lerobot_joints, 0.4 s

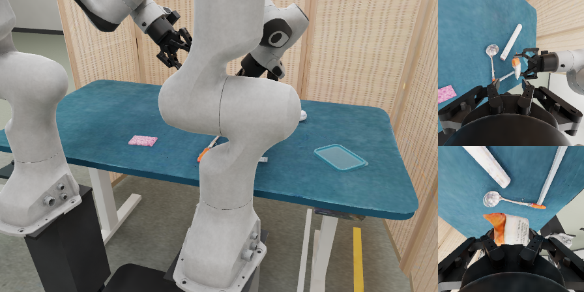R joints 4 1 0 -139 50 125 2, 453 -99 175, -7 63 -78, -98 -18 -6, 77. L joints -3 -12 -8 -142 -57 123 -17, 432 25 269, -1 -69 -72, -5 -72 69, 55. Camera -536 -428 576, 82 30 -50, 34 -94 0
{"right_j1.pos": 4.0, "right_j2.pos": 1.1, "right_j3.pos": -0.2, "right_j4.pos": -138.9, "right_j5.pos": 50.3, "right_j6.pos": 125.3, "right_j7.pos": 1.6, "right_grip.pos": 91, "left_j1.pos": -3.4, "left_j2.pos": -12.1, "left_j3.pos": -8.0, "left_j4.pos": -142.1, "left_j5.pos": -57.1, "left_j6.pos": 123.4, "left_j7.pos": -17.4, "left_grip.pos": 65}

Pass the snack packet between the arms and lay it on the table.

{"right_j1.pos": 5.3, "right_j2.pos": -0.7, "right_j3.pos": 1.1, "right_j4.pos": -141.2, "right_j5.pos": 57.4, "right_j6.pos": 125.4, "right_j7.pos": 4.6, "right_grip.pos": 91, "left_j1.pos": -4.3, "left_j2.pos": -11.7, "left_j3.pos": -9.1, "left_j4.pos": -143.2, "left_j5.pos": -61.4, "left_j6.pos": 126.9, "left_j7.pos": -20.4, "left_grip.pos": 65}
